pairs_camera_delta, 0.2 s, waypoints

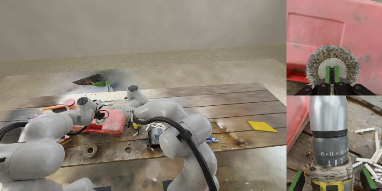R -76 158 1065, -3 61 79, 86 -39 33, 85. L -381 198 1064, 0 48 88, 99 -10 6, 3. Camera 1083, -1 -67 -74

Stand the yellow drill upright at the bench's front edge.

R: position x=+0 y=+0 z=+0 grip=-39 | L: position x=-23 y=-13 z=+23 rotation rx=-1.0 ry=+0.1 rz=+0.6 grip=-3
